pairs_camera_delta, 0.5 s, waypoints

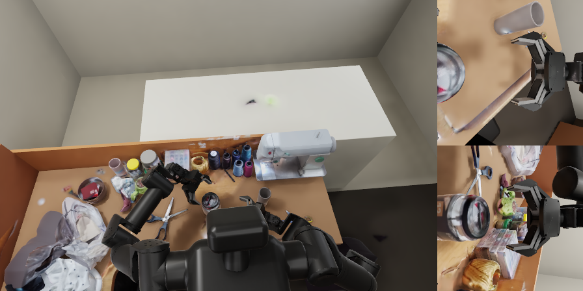R 63 289 1197, -87 -22 45, 43 -77 47, 107. L -53 233 1206, 70 62 36, -43 77 -47, 107. Camera 1325, -2 -53 -85

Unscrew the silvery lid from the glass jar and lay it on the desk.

R: position x=-37 y=+11 z=+50 rotation rx=+0.1 ry=+0.0 rz=+0.0 | L: position x=+24 y=+30 z=+26 rotation rx=+0.3 ry=+0.4 rz=-0.2
